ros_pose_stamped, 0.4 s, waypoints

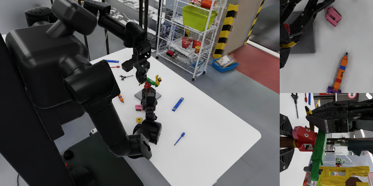R 458 16 76, 61 79 1, 79 -61 -1, 22. L 423 48 124, 5 7 -100, -9 99 7, 8. Camera -163 -689 924, 45 57 -69, 79 -61 1
right_pose: {position: {x: 0.4577, y: 0.0164, z: 0.0762}, orientation: {x: -0.633, y: -0.309, z: -0.635, w: 0.316}}
right_gripper: {position: 0.0218}
left_pose: {position: {x: 0.4229, y: 0.0476, z: 0.1239}, orientation: {x: -0.044, y: 0.998, z: 0.036, w: 0.027}}
left_gripper: {position: 0.0076}

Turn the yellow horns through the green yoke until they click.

right_pose: {position: {x: 0.4577, y: 0.0164, z: 0.0762}, orientation: {x: -0.633, y: -0.310, z: -0.635, w: 0.317}}
right_gripper: {position: 0.0000}
left_pose: {position: {x: 0.4227, y: 0.0462, z: 0.1239}, orientation: {x: -0.044, y: 0.998, z: 0.033, w: 0.026}}
left_gripper: {position: 0.0000}
